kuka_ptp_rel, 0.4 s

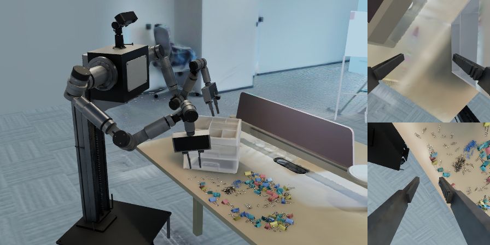R joints 153 -77 -122 -68 51 109 -76, 460 -195 157, 5 24 -97, 95 29 12, 38. L joints -108 -85 106 -134 -10 133 -23, 391 391 206, 29 -3 -96, 1 -100 4, 92. Camera 944 -1678 932, -32 88 -34, 94 34 0

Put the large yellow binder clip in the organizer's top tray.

R: PTP_REL {A1 9.25, A2 -14.79, A3 -4.89, A4 30.97, A5 -6.44, A6 -7.10, A7 -21.26}
R: GRIP(37.4)
